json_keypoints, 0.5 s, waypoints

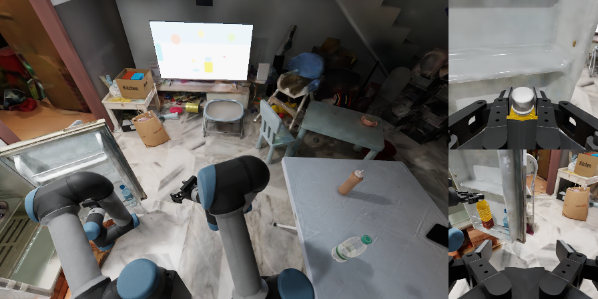R 437 246 774, 44 77 -47, 87 -50 0, 85. L 451 707 638, 89 33 -32, 35 -94 2, 27. Camera -115 -9 1678, 69 2 -72, 5 -100 3
{"right": {"points": [383.9, 153.8, 829.6, 391.6, 272.0, 773.8, 482.3, 219.7, 773.7]}, "left": {"points": [344.2, 668.1, 676.6, 459.0, 685.2, 638.1, 442.4, 729.4, 637.2]}}

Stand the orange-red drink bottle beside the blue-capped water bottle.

{"right": {"points": [384.1, 153.6, 829.4, 391.7, 271.8, 773.6, 482.5, 219.5, 773.5]}, "left": {"points": [355.9, 673.6, 655.8, 469.8, 706.1, 633.7, 462.6, 725.2, 634.2]}}
